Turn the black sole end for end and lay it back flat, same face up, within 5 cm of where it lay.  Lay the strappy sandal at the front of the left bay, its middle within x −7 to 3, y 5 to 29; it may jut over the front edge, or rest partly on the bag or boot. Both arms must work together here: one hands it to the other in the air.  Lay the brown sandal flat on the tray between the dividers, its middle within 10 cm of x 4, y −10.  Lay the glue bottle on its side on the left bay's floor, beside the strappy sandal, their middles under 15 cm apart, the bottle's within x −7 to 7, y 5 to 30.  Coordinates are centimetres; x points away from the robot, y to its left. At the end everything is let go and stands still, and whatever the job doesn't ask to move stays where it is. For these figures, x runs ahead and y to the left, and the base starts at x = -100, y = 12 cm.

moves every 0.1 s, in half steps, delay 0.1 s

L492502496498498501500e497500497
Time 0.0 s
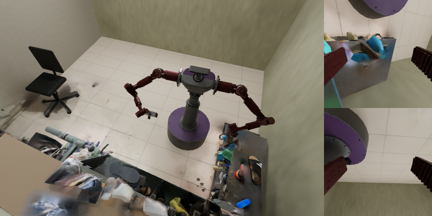C551 R474876530515588545405501530092e423831573 L667876470515587547524450583092e738811468 E500538

L472504484494494502500e488496483
L439508465487488504500e475494466
L406508447480482508500e461490449
L379502433476478511500e449484436
L357494423473474515500e437474423
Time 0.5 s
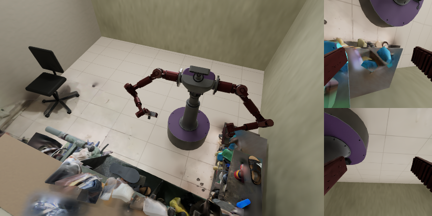C551 R474876529515588545405501530092e423831573 L650878462505592539516461591092e731810461 E500538

L341484417470472518500e428458415
L331470414470470520500e421444413
L327458413472470523500e415428415
L329446419474472525500e415412420
L339436424477474526500e413400428
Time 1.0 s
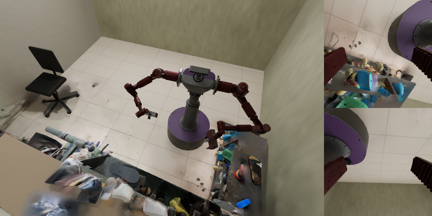C551 R474876529515588545405501530092e423831573 L605871442479597513494485599092e712797440 E500538

L352430433479476525500e417392442
L369430440480478523500e421388453
L384430448484482522500e427386466
L404436454488486521500e437392480
L425442460491488518500e449404491
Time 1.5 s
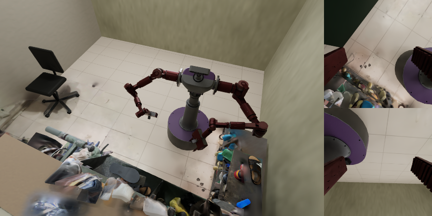C551 R474876529515588545405501530092e423831573 L568854427457590492475497597092e691771427 E500538

L446452468491490513500e459420496
L463466476494494508500e471440501
L482482483497496503500e484464501
L496494489e496486501
L505500494
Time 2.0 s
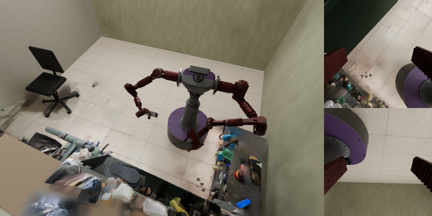C551 R474876529515588545405501530092e423831573 L556844422449585485469499595092e682755426 E500538

L506502494
L506502494
L506502494
L506502494
L505502496
L503502497
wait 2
B504498502
B509495504
B513493505
B516491506
B518490506
B518490507
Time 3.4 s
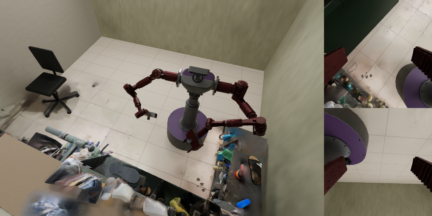C551 R472876527514588545404501529092e421831570 L554844420449585484469499595092e680755424 E500538

B518490507
B518490507
B518490507
B518490507
B518490506
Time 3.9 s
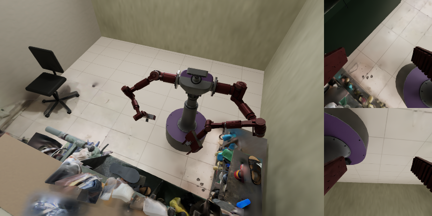C551 R469876521514588545404501528092e417831563 L552844415450585483467499594092e678755422 E500538

B518490506
B518490507
B518490507
B518490507
B518490507
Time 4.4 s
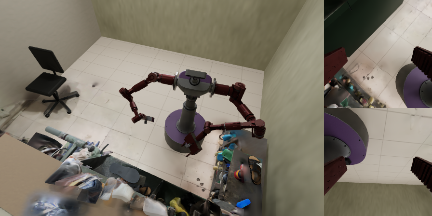C551 R465876514513588545404501526092e412831556 L550844410450585483466499594092e676755419 E500538

B518490507
B518490507
B518489507
B517489507
B517489506
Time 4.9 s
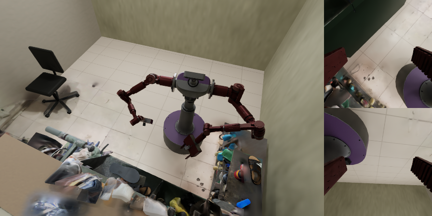C551 R461876508512588546403501525092e408831549 L549844406450585482464499593092e674755416 E500538

B518490506
B518490507
B518490507
B518490507
B518490507
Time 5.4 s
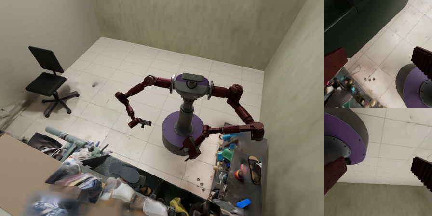C551 R458876502511588546403501523092e404831542 L547844401450585481463499593092e672755413 E500538

B518490507
B518490507
B518490507
B518490506
B518490506
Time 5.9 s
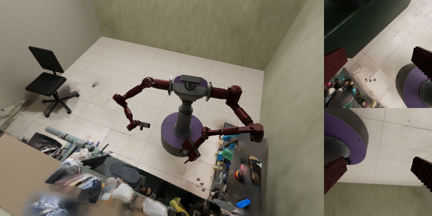C551 R455876496511588546402501522092e400831535 L545844396451585480461499592092e670755410 E500538

B518490507
B517490507
B517490507
B517490507
B518489507
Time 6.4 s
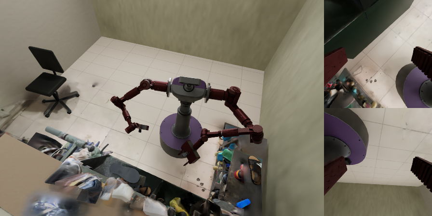C551 R452876489510588546402501520092e396831528 L544844391451585479460499591092e669755407 E500538

B518489507
B518489507
B518490506
B518490506
B518490507
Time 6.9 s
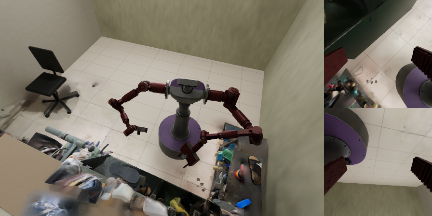C551 R448876483509588546402501518092e393831520 L542844386451585479458499591092e667755405 E500538

B518490507
B518490507
B518490507
B518490507
B518490507
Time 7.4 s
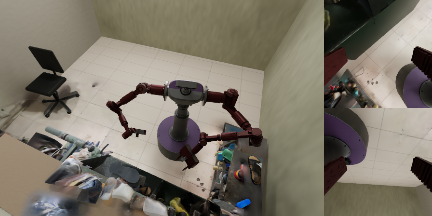C551 R445876476509588546401501517092e389831513 L541844381452585478457499590092e665755401 E500538

B518489507
B517489507
B517489507
B517490506
B518490506
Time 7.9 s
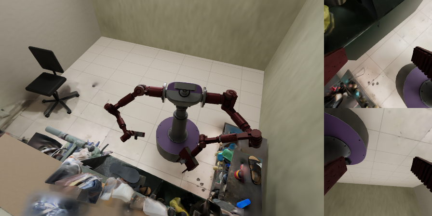C551 R442876470508588546401501515092e385831505 L539844376452585477455499589092e663755399 E500538

B518490507
B518490507
B518490507
B518490507
B518490507
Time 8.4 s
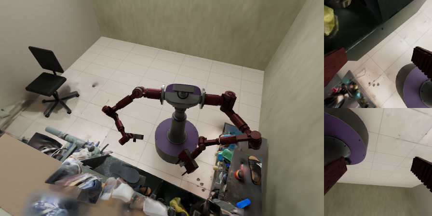C551 R440876463507588547401501514092e382831498 L538844371452585476454499589092e662755395 E500538

B518489507
B518489507
B517489506
B517490506
B517490507
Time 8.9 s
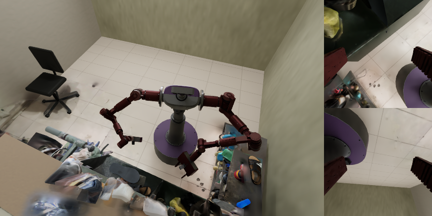C551 R437876457506588547401501512092e379831490 L537844366453585475452499588092e660755392 E500538

B518490507
B518490507
B518490507
B518490507
B518490507
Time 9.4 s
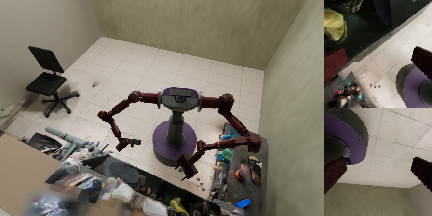C551 R434876450506588547401501511092e376831483 L536844361453585475451499587092e658755389 E500538

B518489507
B518489507
B517489507
B517489506
B517490507
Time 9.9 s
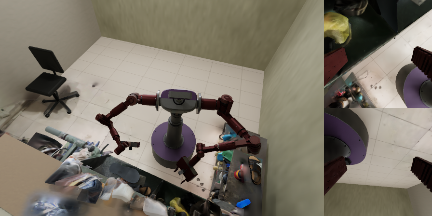C551 R432876443505588547400501509092e373831475 L534844356454585474450499586092e657755386 E500538

B518490507
B518490507
B518490507
B518490507
B518490506
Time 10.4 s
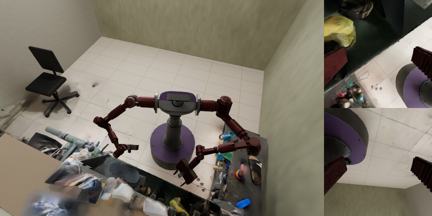C551 R430876437504588547400501507092e370831468 L534844351454585473448499586092e655755383 E500538

B517489506
B517489507
B517489507
B513492505
B509495503
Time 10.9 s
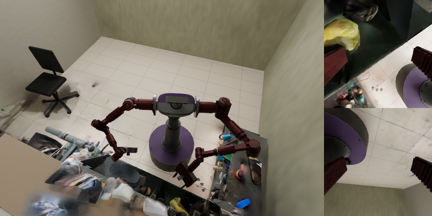C551 R427876430503588547400501506092e367831460 L533844346454585473447499585092e654755380 E500538

B505497501
hold
hold
hold
R505496490496504502460 L492504492498500502460
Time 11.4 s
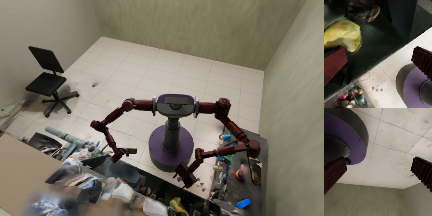C551 R427876428503588547400501506092e367831458 L532844344455585472447499585092e653755379 E500538

R511492479494508502460 L485508483496498506460
R522484457488518505468 L470518464491494513460
R529476438482526509483 L457526448489494515460
R540468420477534511493 L443536435487492519470
R545464406471540512500e551522443 L434542423483488523486e470610494
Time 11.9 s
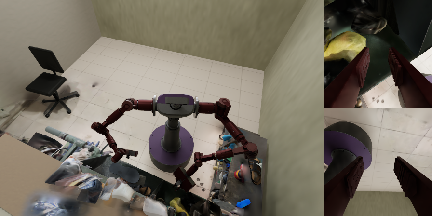C551 R432873418505593537403496523042e371832452 L525847334448577464442500582021e651763378 E500538

R547462397469540512500e557522439 L436548431485492519495
R545464398471542512500 L441548439489494517500
R543468396471542512500 L452538454493496510500
R541470394472542509500 L464534470496498506500
R536474390472542509500 L477522481
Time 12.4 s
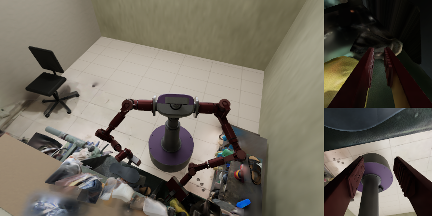C551 R442864391503600509420497560041e385836436 L511858317441565452437500578013e642785377 E500538

R536478390474544509500 L487514491
R534480386476544509500 L494506498
R534482384478544509500
R532482386485542511500
R530484386489542511500
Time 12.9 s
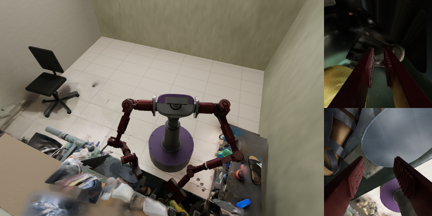C551 R450858361491599487450507586041e416842424 L508860315440564452437499577013e639788377 E500538

R527492400491538511500
R524502415495532510500
R515510437498522506500e662468504
R512516461500514504500
R505516480500506502500
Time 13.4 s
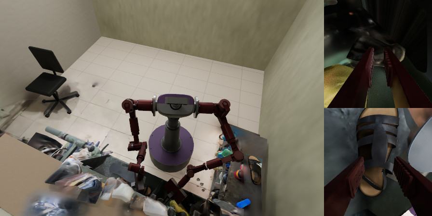C551 R454857338478596485476510597041e459839421 L509860315440564451437499577013e639788377 E500538

R506514496
R498508500e484506499
Re484506497
hold
hold
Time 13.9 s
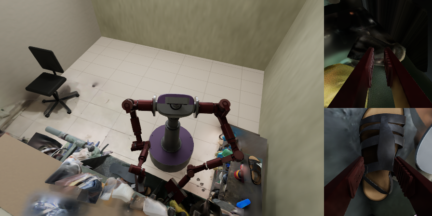C551 R454859335478596485477510597041e466837421 L509860315440564451436499577013e639788378 E500538

hold
L496506494500496498500
L491512488502494496500
L483522483506492494500
L479530475506490494500
L479528479504492496500
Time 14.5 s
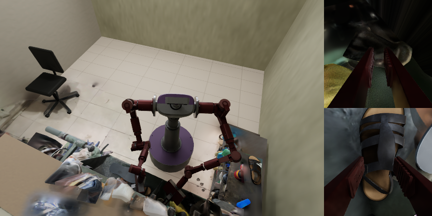C551 R454859335478596485477510597041e466837421 L507864313445567450432499574013e633788377 E500538

L485528489504494496500
L494524496
L496520500
L500514510504506496500
L505508520508512492500
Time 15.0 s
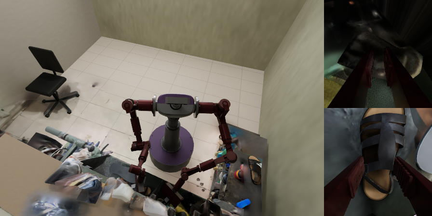C551 R454859335478596485477510597041e466837421 L504867309448569450431500572013e626787376 E500538

L512506534512518489500
L510508550513522487500
L511506554509524490500
L500500500500500500500 B500500500
L500500500500500500500
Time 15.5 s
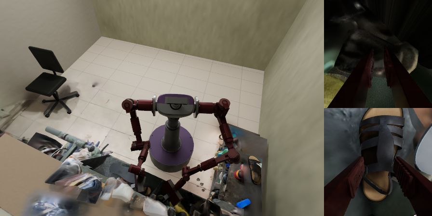C551 R453859336478596485478510597041e465837421 L504867315446574460442501581013e625775374 E500538

L506524530502516492500
L505512518506504498500
L502506504
L500506504e508522502
L500506504e506522502
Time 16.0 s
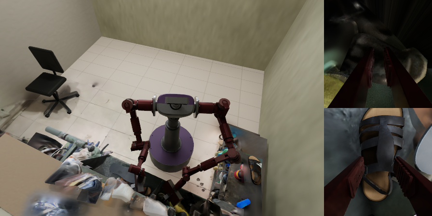C551 R453859336478596485478510597041e465837421 L504867316446575462445502584013e624774373 E500538

L500508504
L500506502
L502504502
L502506504
L500506504
L502508502
L504510502504500500500
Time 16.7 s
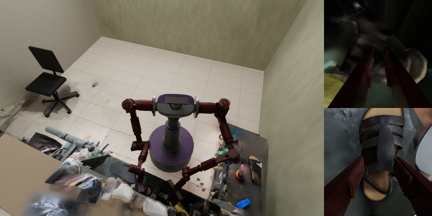C551 R454859336478596485477510597041e465837421 L504867316446575462445502584013e625775374 E500538

L506512506506508498500
L510512509506514496500
L513510515506516496500
L515508519506520494500
L513508527506522494500
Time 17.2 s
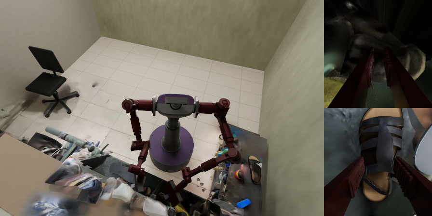C551 R453859336478596485478510597041e465837422 L505868318443577471457502590013e625771373 E500538

L514510533508522494500
L514510541506522494500
L515510547506522494500
L521512549506520492500
L525510549506516494500
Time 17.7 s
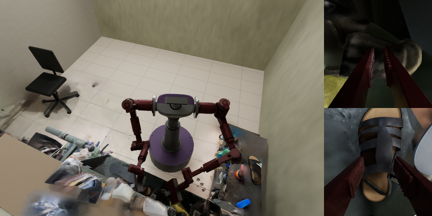C551 R452859336478596485478510597041e465837422 L507868326443580484477503597012e629773373 E500538

L529508550504512496500 B500500506
L531510550504508496500
L531508540502506496500
L530506532
L521490523502498498500
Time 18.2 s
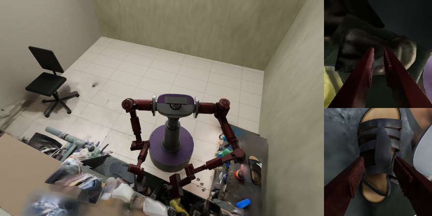C551 R452859336478596485479510597041e465837422 L512868337443582491487502599013e634771373 E500538

L513476515500494498500 B500500505
L509478511498476496500 B500500508
L505482512494460498500 B500500510
L503488510492454501500 B500500506
L504494508494448502500
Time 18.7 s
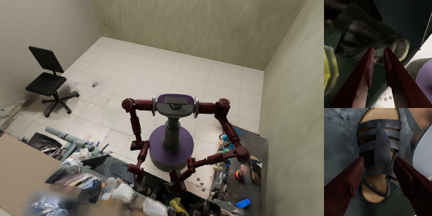C551 R452859336478596485478510597041e465837422 L517865342449584479464502593013e636764373 E500538

L505498512494444502500
L505500516494446502500
L503502518494448504500
L505504516494448506500
L505504516494448508500
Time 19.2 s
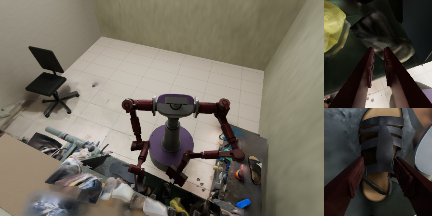C551 R453859336478596485478510597041e465837422 L520864344465581452422503562013e633776374 E500538

L505504518494448508500
L503504514496462506500
L501504512496476504500
L502504504498488502500
hold
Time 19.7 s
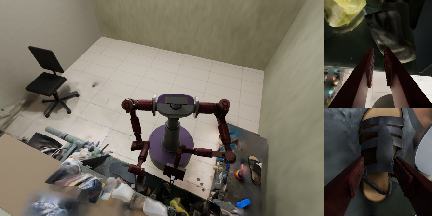C551 R453859336478596485478510597041e465837422 L521865347480577439405500530012e623785375 E500538

hold
hold
R498506502 L498500500498500502540
R496512502 L496500498498500502540
R492522506 L492500494494496506540
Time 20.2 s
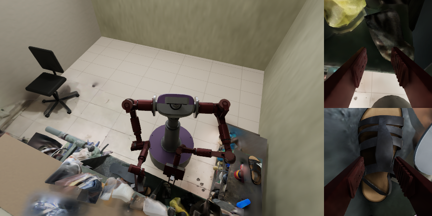C551 R453860336478596485478510597041e465837422 L520865347480576439405499530043e623786375 E500538

R488530509e471522514 L487498491491494511534
R488532507e467522512 L487500489491496511519
R488530505 L485498489491496511500
R492526500 L487502487490496509500
R494524498 L487508485492496508500
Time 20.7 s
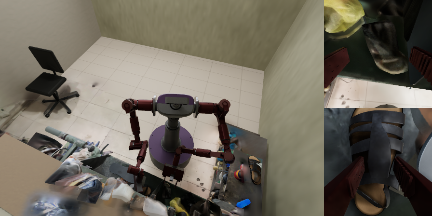C551 R451866337478596485478510597041e460841425 L517864344476569432404493527086e622790376 E500538

R496518498 L489516481496496506500
R498512500e480508501 L491520478
R498506500e478506499 L493518482
R496502500 L493518484
L493516484
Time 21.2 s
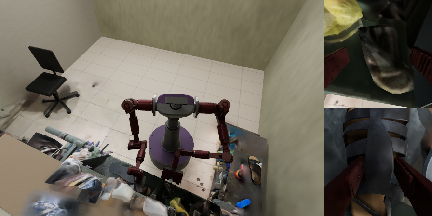C551 R450870337478596485478510597041e457842425 L515868339476567430403490524086e620793377 E500538

L495514486
L496510492
L498508494
L498504498
hold
